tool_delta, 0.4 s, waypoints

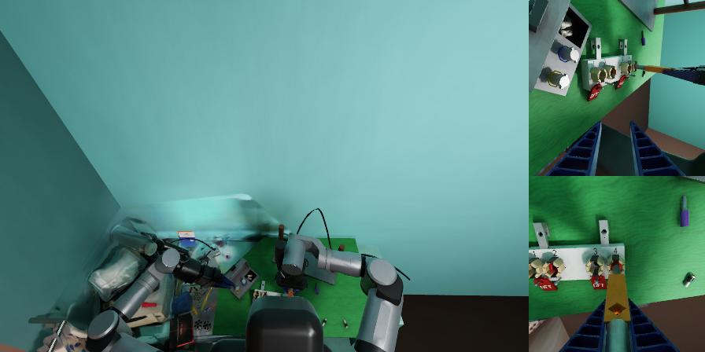R 89 1060 389, 0 100 -1, 99 0 -17, 22. L -156 1043 410, 81 58 -4, 58 -81 -6, 33. Camera 1267, -1 71 71, 100 2 0

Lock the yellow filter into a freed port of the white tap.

R500500511500500503478 L508490514535497504499
